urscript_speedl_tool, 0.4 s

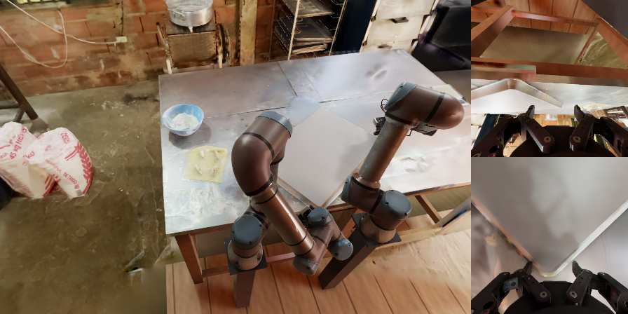R 850 1151 1097, 0 100 0, -2 0 100, 88. L 296 1081 600, -24 53 81, -96 0 -28, 88. Camera 1167, 0 76 64, 100 0 0

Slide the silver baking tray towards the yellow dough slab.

speedl(in_tool([0.033, 0.043, -0.001, 0.01, 0.01, -0.08]), a=5) # right
rq_move(0) # right
speedl(in_tool([0.000, 0.000, 0.000, 0.00, 0.00, 0.00]), a=5) # left
rq_move(0) # left
